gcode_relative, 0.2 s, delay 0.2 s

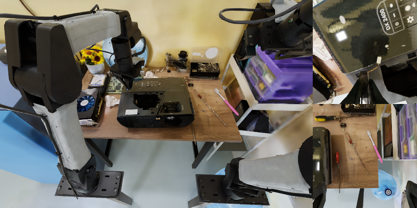R 277 -272 326, 49 0 -87, 0 -100 0, 98. L 339 133 148, -2 4 -100, -36 -93 -3, 11. Camera -80 -6 548, 63 4 -78, 4 -100 -2

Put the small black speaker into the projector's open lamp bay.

T2 G91 G1 X-10.2 Y-14.6 Z-4.7 A0.1 B0.2 C1.5 S0.0
